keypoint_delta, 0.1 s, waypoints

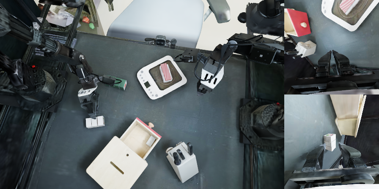R -186 696 134, 23 57 -79, 7 -82 -57, 45. L 212 615 196, -20 92 -34, 48 39 79, 0. Camera 745, 0 96 30, 100 0 0

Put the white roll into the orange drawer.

R497453484506534553506549523 L499501499500500501500500501
